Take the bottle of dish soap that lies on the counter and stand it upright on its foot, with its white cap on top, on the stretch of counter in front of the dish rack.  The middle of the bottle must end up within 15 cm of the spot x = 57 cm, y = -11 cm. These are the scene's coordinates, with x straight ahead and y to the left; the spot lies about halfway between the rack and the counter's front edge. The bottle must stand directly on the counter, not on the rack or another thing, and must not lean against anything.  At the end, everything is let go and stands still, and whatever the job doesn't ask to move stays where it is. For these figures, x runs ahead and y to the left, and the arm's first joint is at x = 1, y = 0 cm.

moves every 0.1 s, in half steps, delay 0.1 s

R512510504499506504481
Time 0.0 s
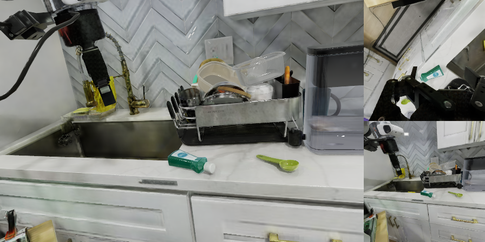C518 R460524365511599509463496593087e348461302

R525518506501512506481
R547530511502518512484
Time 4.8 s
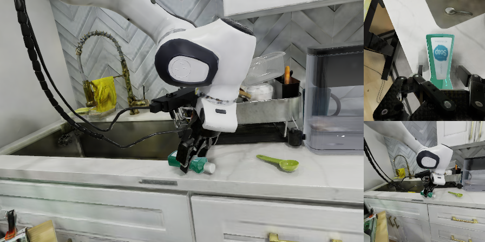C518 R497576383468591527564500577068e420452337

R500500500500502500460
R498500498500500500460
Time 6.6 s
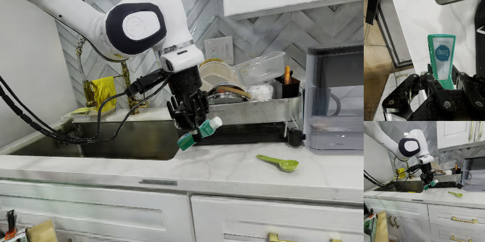C518 R506555382521598501547489587037e396446330

R525488494483492467490
R525492498485492467490
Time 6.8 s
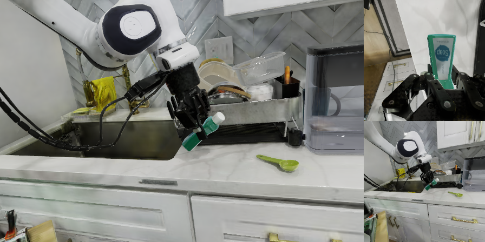C518 R509554382532595496543490590037e395446330

R525496496485492467490
R525500494485492467490
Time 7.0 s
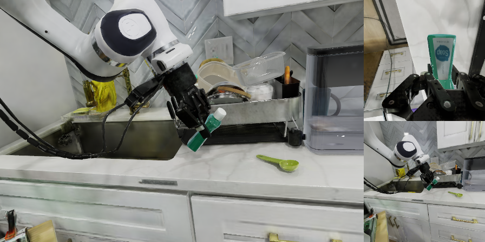C518 R512553382542590492539490591037e394446331

R525502496485492465490
R523506497485492467490
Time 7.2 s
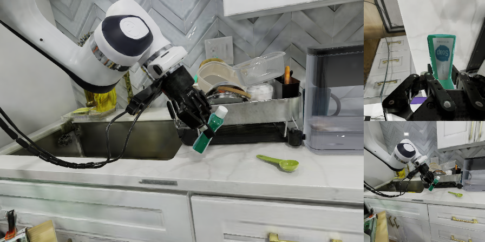C518 R514553381556582488534491594037e394446332

R524508500485492467490
R522510501487490468490
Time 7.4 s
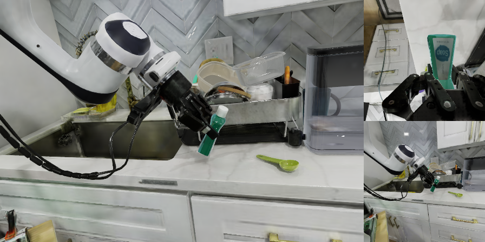C518 R516554381563577486531492595037e394446333

R522510499485490465490
R518516499485492465490
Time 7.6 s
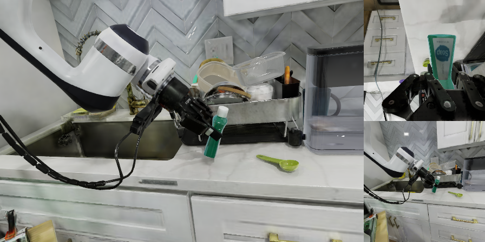C518 R518555381572568485526494596037e396446334

R516516502487492466490
R510520504487490468490
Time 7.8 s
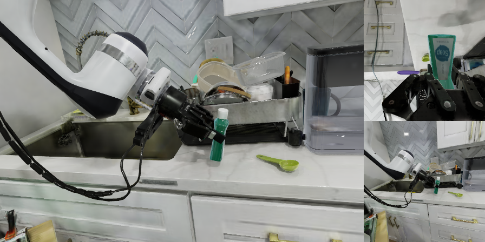C518 R519556380580558483523496597037e398446335

R508518499486492472490
R504514503491496480490
